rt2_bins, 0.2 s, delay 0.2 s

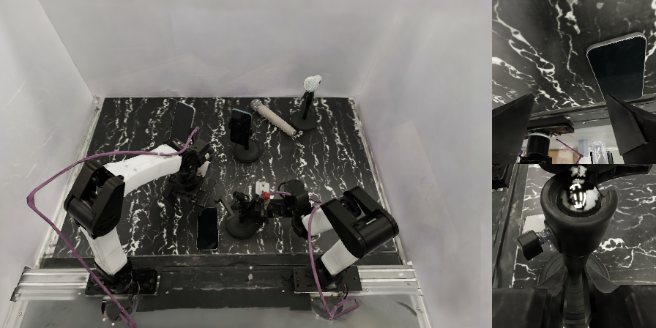R 190 -53 77, 9 98 -20, 99 -10 -4, 16. L 223 127 68, -2 1 -100, -32 -95 0, 90. Camera -177 -42 939, 54 -3 -84, -2 -100 2

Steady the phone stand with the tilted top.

0 128 128 129 128 128 128 255 125 124 128 125 132 144 0
